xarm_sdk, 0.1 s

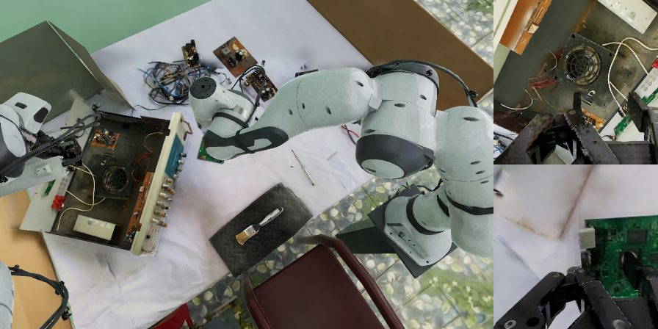R 564 17 13, -2 2 -100, -68 73 3, 39. L 594 392 291, -1 0 -100, 18 98 0, 49. Camera 177 127 972, 26 -16 -95, -53 -85 0
right.set_servo_cartesian([563.6, 17.3, 13.1, 178.4, -0.1, -136.8])
right.set_gripper_position(382)
left.set_servo_cartesian([593.7, 392.2, 291.3, -180.0, -0.3, 169.4])
left.set_gripper_position(478)

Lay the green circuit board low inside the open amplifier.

right.set_servo_cartesian([556.0, 23.9, 13.2, 178.4, -0.2, -136.8])
right.set_gripper_position(384)
left.set_servo_cartesian([594.0, 392.2, 291.2, -179.9, -0.4, 169.4])
left.set_gripper_position(481)
